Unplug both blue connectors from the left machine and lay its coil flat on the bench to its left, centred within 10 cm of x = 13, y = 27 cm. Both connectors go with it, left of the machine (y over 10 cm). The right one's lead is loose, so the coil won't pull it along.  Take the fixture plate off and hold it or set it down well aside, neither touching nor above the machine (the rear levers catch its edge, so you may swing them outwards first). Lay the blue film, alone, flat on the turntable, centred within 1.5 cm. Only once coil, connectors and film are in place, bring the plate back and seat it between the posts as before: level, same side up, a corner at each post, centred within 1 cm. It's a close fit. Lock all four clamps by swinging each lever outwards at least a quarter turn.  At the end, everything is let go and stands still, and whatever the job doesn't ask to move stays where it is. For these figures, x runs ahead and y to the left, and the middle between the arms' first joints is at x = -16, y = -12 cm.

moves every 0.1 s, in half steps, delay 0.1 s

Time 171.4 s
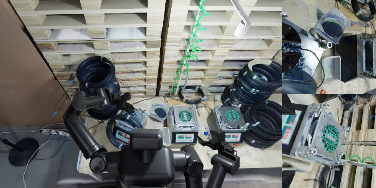C555 R610799369468558575593501538105e579776256 L481805419562579501502500400018e403704361

L512510501
L512510501
L512510499
L512510499
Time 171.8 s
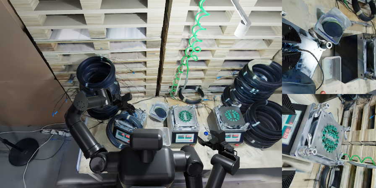C555 R610799369468558575593501538105e579776256 L482807419561579501502500400018e404705362

L510506499
L508502502500500500482
L506500502500500500482
L504500500500500500490
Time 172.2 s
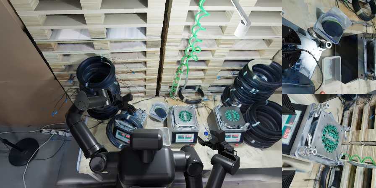C555 R610799369468558575593501538105e579776256 L483808419561579501502500400008e405705362

L504500500500502500493
L504500500500502500493
L504500500500500500493
hold
